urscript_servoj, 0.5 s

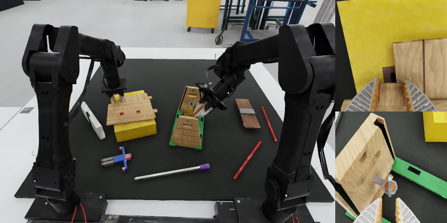R joints 15 108 79 -66 -44 -99, 288 -94 135, -24 65 -72, 94 34 0, 10. L joints -7 121 95 -56 -2 -21, 435 242 78, 13 2 -99, 24 -97 1, 20. Camera -208 -4 563, 76 3 -65, 4 -100 0
servoj([0.2622, 1.8913, 1.3775, -1.1595, -0.7615, -1.7196]) # right
rq_move(226) # right
servoj([-0.1169, 2.1134, 1.6606, -0.9701, -0.0289, -0.3611]) # left
rq_move(200) # left

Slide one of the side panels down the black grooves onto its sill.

servoj([-0.0993, 2.1692, 1.7823, -1.0253, -0.0441, -0.3332]) # left
rq_move(212) # left
